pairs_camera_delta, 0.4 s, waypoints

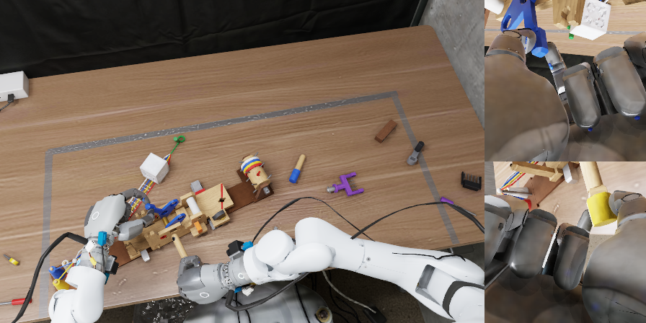R -118 253 1059, -41 -29 87, 87 -42 27, 21, tips -60 -148 231, -57 -177 232, -30 -145 134, -9 -147 131, 10 -153 122. L -218 107 1076, 53 2 85, -50 -80 33, 11, tips -57 157 220, -57 178 222, -30 153 127, -9 155 123, 10 161 115. Camera 1131, 0 -47 -88

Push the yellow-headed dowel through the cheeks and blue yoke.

R: position x=+0 y=+0 z=+0 grip=-21 thumb thumb_x=+0 thumb_y=+0 thumb_z=+0 middle middle_x=+0 middle_y=+0 middle_z=+0 ring ring_x=+0 ring_y=+0 ring_z=+0 | L: position x=+0 y=+1 z=+5 rotation rx=+0.1 ry=+0.0 rz=-0.1 grip=-11 thumb thumb_x=+0 thumb_y=+0 thumb_z=+0 index index_x=+0 index_y=+0 index_z=+0 ring ring_x=+0 ring_y=+0 ring_z=+0
